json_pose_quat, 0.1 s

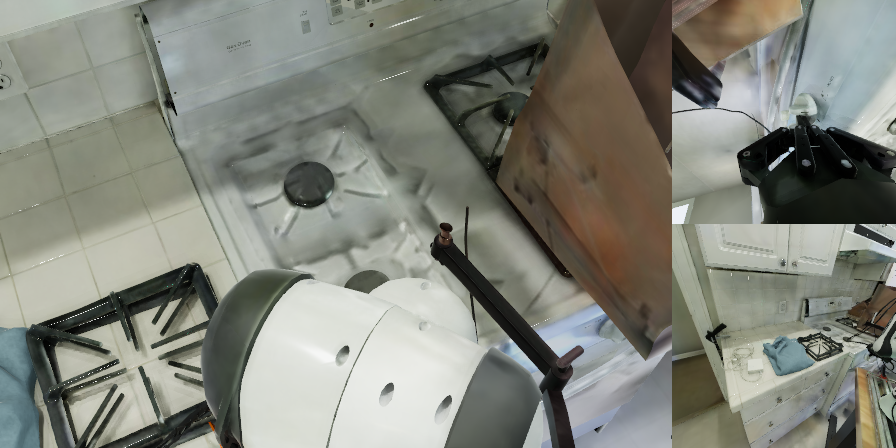R 408 58 -36, 46 6 -89, 39 88 26, 0. Camera 19 -39 1013, 46 31 -83, 56 -83 0
{"arm": {"position": [0.408, 0.058, -0.036], "rotation": [0.222, 0.226, 0.945, 0.087], "gripper": 0.000}}

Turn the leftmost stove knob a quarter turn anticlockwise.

{"arm": {"position": [0.390, 0.064, -0.042], "rotation": [0.213, 0.236, 0.944, 0.088]}}
